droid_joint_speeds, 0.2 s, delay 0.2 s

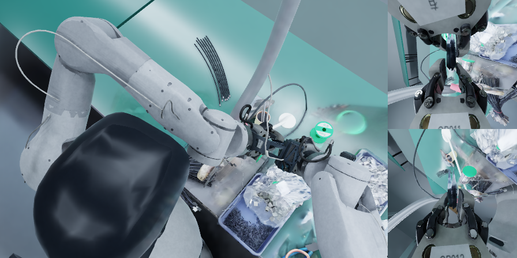R joints 71 -47 -59 -112 155 42 -7, 428 -131 272, 39 50 -77, -78 -26 -57, 21. L joints -42 -74 15 -112 -3 17 -52, 407 -92 283, 64 -35 -68, -76 -21 -61, 22. Camera 17 -169 1094, 31 28 -91, 67 -74 0

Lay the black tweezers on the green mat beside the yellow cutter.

[0.00, 0.00, 0.00, 0.00, 0.00, 0.00, 0.00, 0.71, 0.00, 0.00, 0.00, 0.00, 0.00, 0.00, 0.00, 0.87]
